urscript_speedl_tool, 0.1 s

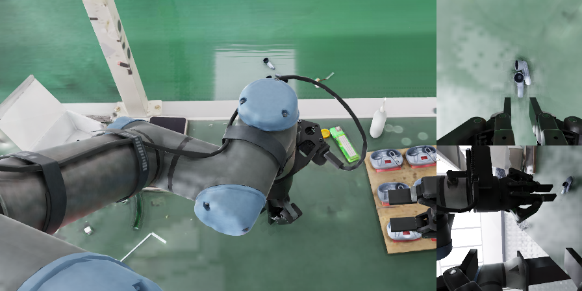R 186 728 339, -98 20 6, 20 98 -2, 87. L 14 842 402, 0 100 0, 62 0 -79, 21. Camera 879, -7 84 54, 100 9 0

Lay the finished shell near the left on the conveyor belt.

speedl(in_tool([0.000, 0.000, 0.000, 0.00, 0.00, 0.00]), a=5) # right
rq_move(0) # right
speedl(in_tool([0.001, 0.001, 0.025, 0.00, 0.00, 0.00]), a=5) # left
rq_move(193) # left
